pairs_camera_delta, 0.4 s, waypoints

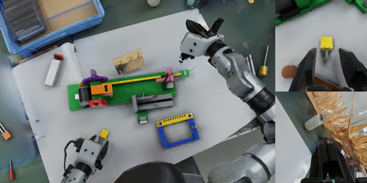R 144 -189 698, -49 -72 49, 34 -68 -65, 0. L -114 154 786, 33 -56 76, 90 42 -9, 36. Camera 824, 0 -18 -98

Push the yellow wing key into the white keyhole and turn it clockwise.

R: position x=+0 y=+0 z=+0 | L: position x=+5 y=-14 z=+14 rotation rx=+0.4 ry=-0.5 rz=+0.1 grip=+1
